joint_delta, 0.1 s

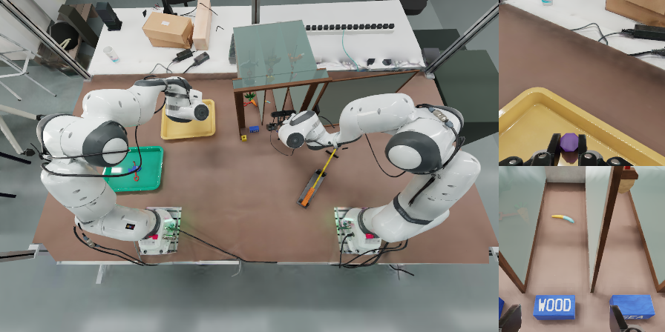R joints 21 26 19 -119 -101 152 120, 539 -127 99, 67 7 -74, 12 -99 1, 80. L joints -12 24 -8 -119 84 136 -129, 653 407 134, 60 49 -63, 64 -77 1, 17. Camera -33 28 1051, 32 1 -95, -1 -100 -2

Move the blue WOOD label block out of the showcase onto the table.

R508569503560519498472499 L500500500500500500500483
